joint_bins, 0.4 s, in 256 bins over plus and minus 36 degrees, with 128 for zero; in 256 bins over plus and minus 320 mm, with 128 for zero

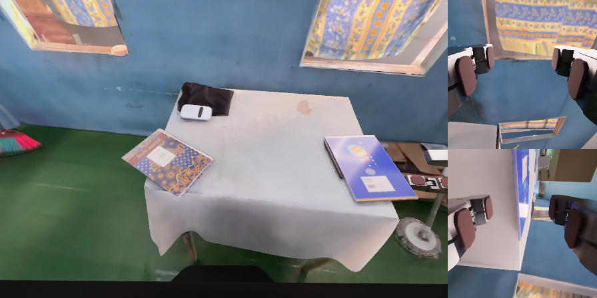R joints 137 -13 -118 -44 -29 -114 1, 398 -536 20, 26 95 -18, 5 17 98, 101. L joints -140 -12 4 35 -55 76 33, 655 833 108, 95 -25 17, -17 5 98, 102. Torso joints 0. Base. Head 0 50. Camera 62 -1 503, 65 0 -76, 1 -100 0

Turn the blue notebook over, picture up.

116 129 129 110 135 145 128 254 128 128 128 128 128 128 128 255 128 128 128 128 128 128
